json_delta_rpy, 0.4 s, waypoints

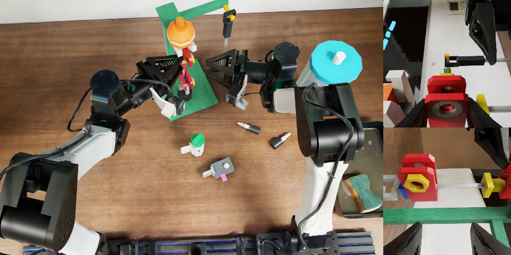R 444 -51 176, 16 99 1, 1 -1 100, 43. L 407 26 259, 57 -82 2, 3 0 -100, 34. Camera -1 5 890, 36 0 -93, -4 -100 -1

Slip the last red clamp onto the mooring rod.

{"right": {"position": {"x": -0.1, "y": 0.1, "z": 0.2}, "grip": 0.44}, "left": {"position": {"x": 2.6, "y": -1.5, "z": -13.8}, "rotation": {"roll": 0.6, "pitch": 2.1, "yaw": -0.4}, "grip": 0.00}}
